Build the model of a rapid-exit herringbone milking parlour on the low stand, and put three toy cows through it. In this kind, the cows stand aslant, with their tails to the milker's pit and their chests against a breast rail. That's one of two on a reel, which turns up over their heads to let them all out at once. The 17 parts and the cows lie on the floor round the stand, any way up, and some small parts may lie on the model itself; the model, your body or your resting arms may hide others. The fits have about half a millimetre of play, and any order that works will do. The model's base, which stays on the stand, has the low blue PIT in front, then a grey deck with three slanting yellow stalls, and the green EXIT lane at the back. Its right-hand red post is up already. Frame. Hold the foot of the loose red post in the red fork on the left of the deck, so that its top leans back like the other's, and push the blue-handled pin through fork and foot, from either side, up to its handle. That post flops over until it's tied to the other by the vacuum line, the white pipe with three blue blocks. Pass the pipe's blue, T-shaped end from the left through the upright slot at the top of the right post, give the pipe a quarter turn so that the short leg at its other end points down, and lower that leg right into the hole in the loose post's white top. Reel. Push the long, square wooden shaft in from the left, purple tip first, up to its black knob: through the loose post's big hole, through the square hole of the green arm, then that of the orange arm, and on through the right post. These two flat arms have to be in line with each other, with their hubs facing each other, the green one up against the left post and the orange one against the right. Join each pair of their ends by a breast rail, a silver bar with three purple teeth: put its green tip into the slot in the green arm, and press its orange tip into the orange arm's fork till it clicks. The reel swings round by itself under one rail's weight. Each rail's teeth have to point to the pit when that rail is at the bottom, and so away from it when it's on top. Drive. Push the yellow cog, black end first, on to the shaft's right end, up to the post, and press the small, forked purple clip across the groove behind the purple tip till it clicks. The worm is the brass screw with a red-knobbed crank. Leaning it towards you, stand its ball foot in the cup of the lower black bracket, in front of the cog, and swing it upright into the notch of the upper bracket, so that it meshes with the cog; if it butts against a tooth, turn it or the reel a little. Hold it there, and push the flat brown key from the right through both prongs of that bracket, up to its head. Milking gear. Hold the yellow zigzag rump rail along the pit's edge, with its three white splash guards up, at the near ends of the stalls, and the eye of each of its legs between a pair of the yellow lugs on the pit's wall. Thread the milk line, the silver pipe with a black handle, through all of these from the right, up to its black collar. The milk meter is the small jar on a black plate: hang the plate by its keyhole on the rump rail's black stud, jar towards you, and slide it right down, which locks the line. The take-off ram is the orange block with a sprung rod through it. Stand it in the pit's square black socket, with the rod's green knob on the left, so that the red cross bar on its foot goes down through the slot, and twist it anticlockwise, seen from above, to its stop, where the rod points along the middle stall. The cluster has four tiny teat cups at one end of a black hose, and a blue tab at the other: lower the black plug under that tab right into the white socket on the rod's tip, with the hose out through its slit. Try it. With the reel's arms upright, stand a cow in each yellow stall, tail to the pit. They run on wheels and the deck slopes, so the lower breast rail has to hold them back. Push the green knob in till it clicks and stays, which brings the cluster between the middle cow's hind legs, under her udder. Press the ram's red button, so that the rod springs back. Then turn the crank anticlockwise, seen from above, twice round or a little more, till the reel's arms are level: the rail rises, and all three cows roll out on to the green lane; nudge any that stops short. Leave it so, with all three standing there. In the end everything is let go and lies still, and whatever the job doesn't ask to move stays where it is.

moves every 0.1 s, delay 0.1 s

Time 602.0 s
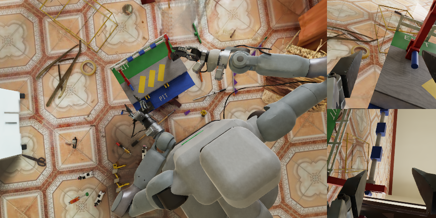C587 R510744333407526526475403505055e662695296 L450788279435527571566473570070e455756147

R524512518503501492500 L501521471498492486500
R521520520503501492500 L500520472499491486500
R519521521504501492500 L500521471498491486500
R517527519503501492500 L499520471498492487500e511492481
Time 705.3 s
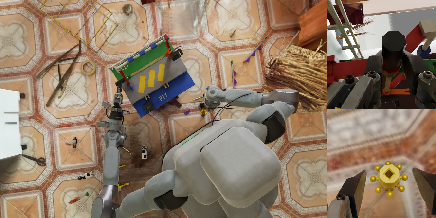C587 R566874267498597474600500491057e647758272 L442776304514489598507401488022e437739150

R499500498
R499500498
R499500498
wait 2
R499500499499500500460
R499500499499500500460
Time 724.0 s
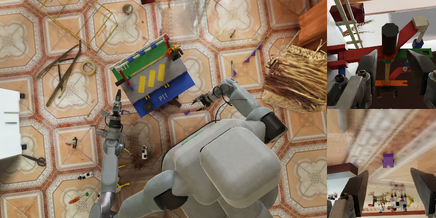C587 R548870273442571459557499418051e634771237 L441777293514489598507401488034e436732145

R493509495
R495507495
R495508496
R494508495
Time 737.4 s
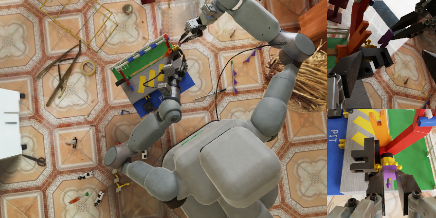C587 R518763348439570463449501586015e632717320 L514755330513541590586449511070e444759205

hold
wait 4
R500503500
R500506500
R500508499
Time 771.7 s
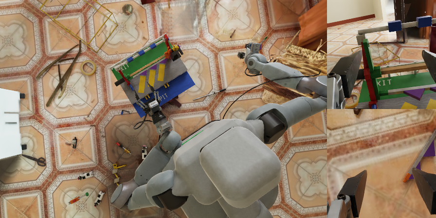C587 R629847361513589543599493484055e667723277 L468754295452505587587512547070e452760156

R522523505496518505500
R524523505496518505500
R523523504496518505500
R522521505496517504500
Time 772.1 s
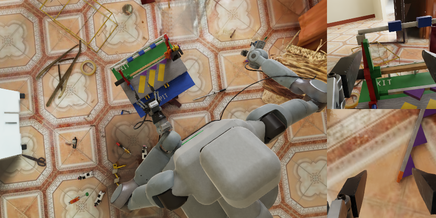C587 R637856363516593534591498460055e664733275 L468754295452505587587512547070e452760156

R514513504498511502500
R512511504498509502500
R511513502498510503500
R513513502498510503500
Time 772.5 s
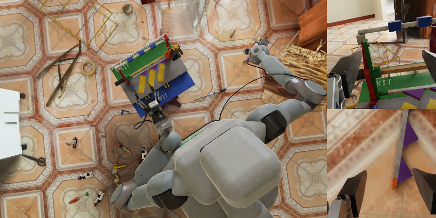C587 R642862364517595528584500446055e660740275 L468754295452505587587512547070e452760156

R510510501498508502500
R508507502499506501500
R505507501499505502500
R505507500499504502500
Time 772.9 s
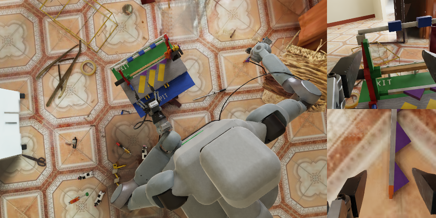C587 R647866365518596523577501436055e657744275 L468754295452505587587512547070e452760156

R505506501499504501500
R504506501499505502500
R503505500499504502500
R503503500
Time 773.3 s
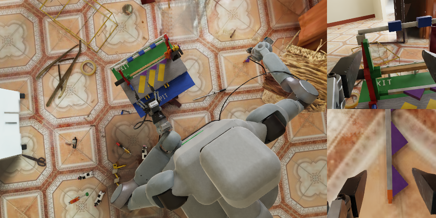C587 R649868365517596521573502432055e655746276 L468754295452505587587512547070e452760156

Re497505498
Re497505498
hold
hold
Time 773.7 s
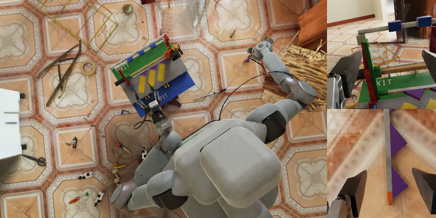C587 R649869365517597520572502431055e655747276 L468754295452505587587512547070e452760156

hold
hold
R501508500500501500486
R503514502500501500486
R500512502499500500490
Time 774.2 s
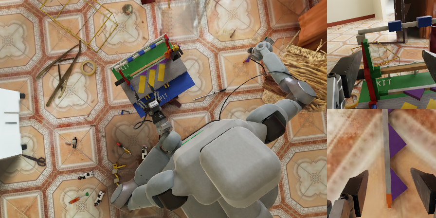C587 R650871366517596520572502431048e654748276 L468754295452505587587512547070e452760156

R501509502
R501509503
R501510502
R500508502
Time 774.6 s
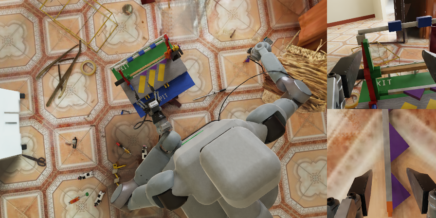C587 R650875366517597519572501431042e651751278 L468754295452505587587512547070e452760156

R500505502
R500505501
R500506502
R499507502
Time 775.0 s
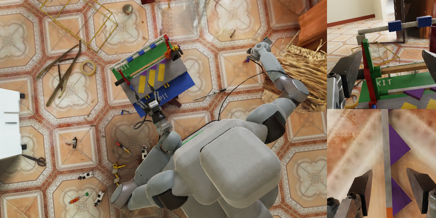C587 R651877367517597519572501431042e649752279 L468754295452505587587512547070e452760156

R499504502
R499502501
hold
R498500500
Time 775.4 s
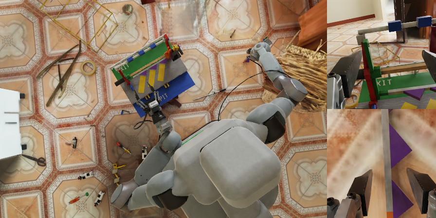C587 R651879367517597519572501430042e648753279 L468754295452505587587512547070e452760156

hold
hold
hold
hold
R500500500500500500460
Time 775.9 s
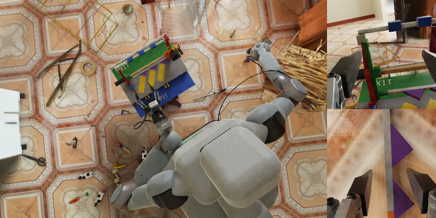C587 R651879367517597519572501431042e648753279 L468754295452505587587512547070e452760156

R500500500500500500460
R500500500500500500470
R500500500500500500490
R500500500500500500493
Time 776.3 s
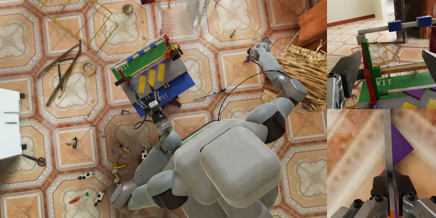C587 R651879367517597519572501431008e648753279 L468754295452505587587512547070e452760156

R500500500500500500493
R500500500500500500493
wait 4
R500482500
R501463500
R494448505503496500493
R482445505504491500493
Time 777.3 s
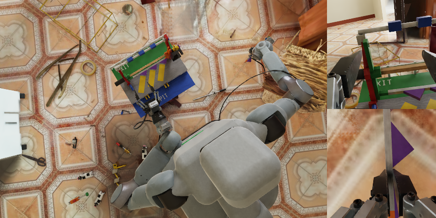C587 R651869366517597519572501431008e654747277 L468754295452505587587512547070e452760156

R472447501504488500493
R469448502504487501493
R467449500504487501493e518472492
R467450500504487500493e515474492
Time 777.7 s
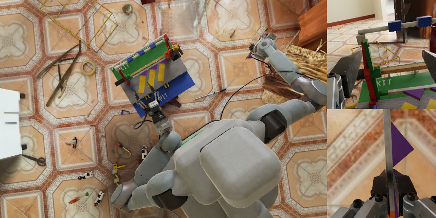C587 R641848366513596526582505443008e664733274 L468754295452505587587512547070e452760156

R463452499503486500493
R462451499503486500493
R461453498503486500493
R460456497502486500493
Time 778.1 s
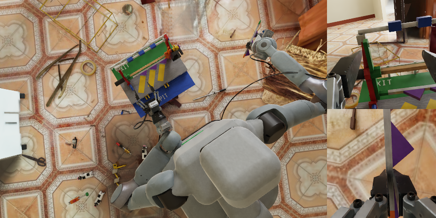C587 R627829365508594532591506460008e669723272 L468754295452505587587512547070e452760156

R457457497502486500493
R456458498502486499493
R454460497502486499493
R453462497502486500493
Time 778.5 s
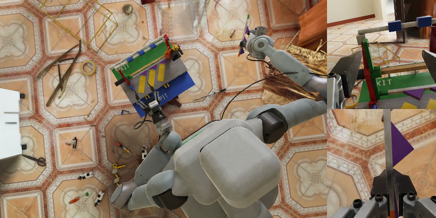C587 R611813363502594534597506478008e670717275 L468754295452505587587512547070e452760156

R451463496502486500493e495473526
R451464497502486499493e492466533
R452465495501486498493
R454465494501486498493
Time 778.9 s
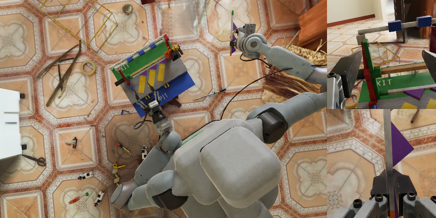C587 R591799360496594535600505498008e668706285 L468754295452505587587512547070e452760156

R454464494501486499493
R456464492501486500493
R457461492502486500493
R456459492502486500493
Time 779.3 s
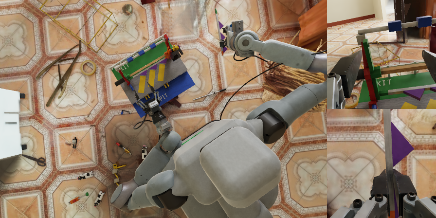C587 R573785356490594533598504518008e661692297 L468754295452505587587512547070e452760156

R457458492502486500493
R459457491502487501493
R460456490502487501493
R461455490502486501493
